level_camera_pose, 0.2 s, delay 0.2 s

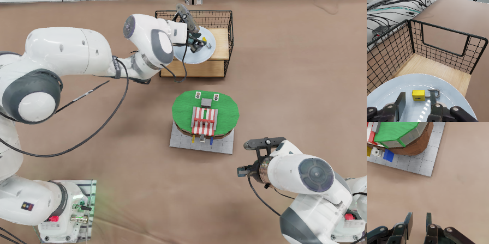R 193 872 127, -14 97 18, 98 12 12, 22. L 45 869 644, 66 66 36, 47 1 -88, 36. Camera 1065, -3 95 32, 100 3 0
R548718282486597518598512512022 L511717411566566536547501412036

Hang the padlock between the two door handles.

R549717281484597517598514513022 L512718412566566536548500412036
